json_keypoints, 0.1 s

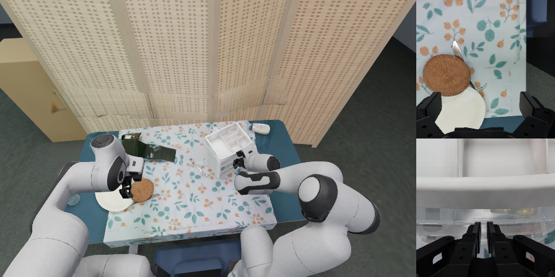R 533 -255 138, 56 32 -77, 49 -87 0, 9. L 327 247 295, 0 0 -100, -100 1 0, 85. Camera -92 -69 1140, 62 -2 -78, -4 -100 -1
{"right": {"points": [466.3, -292.5, 230.2, 526.2, -242.2, 138.1, 540.2, -267.2, 138.0]}, "left": {"points": [326.9, 247.2, 414.8, 274.5, 247.5, 294.7, 379.4, 246.2, 294.8]}}

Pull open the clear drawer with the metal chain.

{"right": {"points": [465.9, -292.9, 230.0, 519.7, -230.7, 138.3, 547.0, -279.2, 138.3]}}
